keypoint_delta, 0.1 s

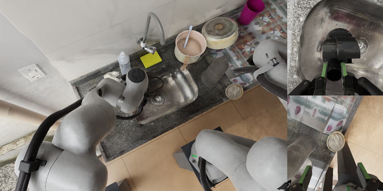R 517 863 364, -2 100 3, 80 4 -60, 91. L -23 1062 293, 1 100 -1, 70 0 72, 30. Camera 1104, 0 96 28, 100 0 0

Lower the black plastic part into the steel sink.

R523528498504504501493498474 L502536510477499480519499523
